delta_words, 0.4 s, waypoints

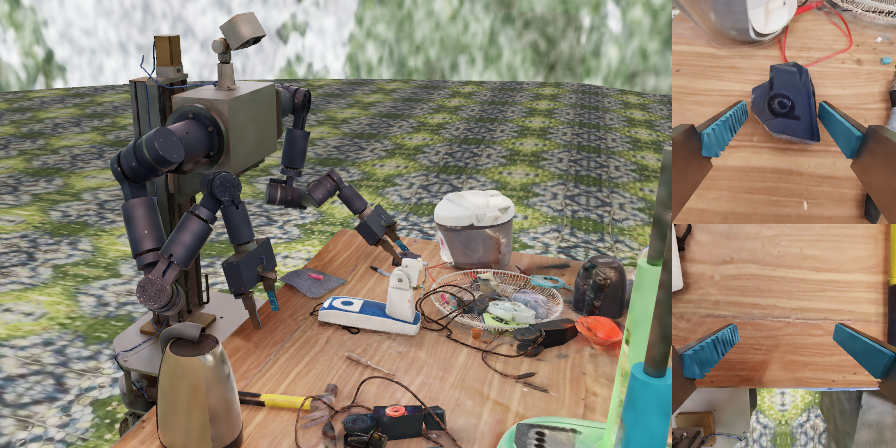R -160 747 1446, 26 96 -11, -33 -2 -94, 92. L 199 817 1971, 67 71 -22, -32 0 -95, 68. Camera 846, 0 34 94, 100 0 0

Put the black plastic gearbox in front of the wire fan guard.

R right 0 tipaway 0 L up 4 near 1 open 4
